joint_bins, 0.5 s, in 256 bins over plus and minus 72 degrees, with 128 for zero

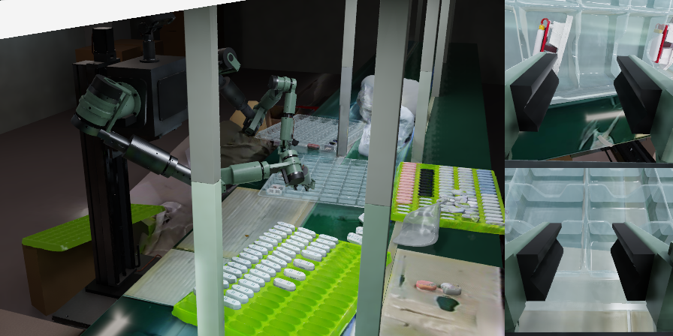R joints 151 -111 -99 -36 51 68 -66, 439 246 44, -6 77 -64, 100 8 0, 34. L joints 73 61 -83 -124 -65 108 -58, 316 405 67, 1 -34 -94, 7 -94 33, 39. Camera 938 -1677 846, -32 88 -34, 94 34 0

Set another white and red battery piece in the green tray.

130 129 121 134 137 124 125 83 128 128 128 128 128 128 128 137
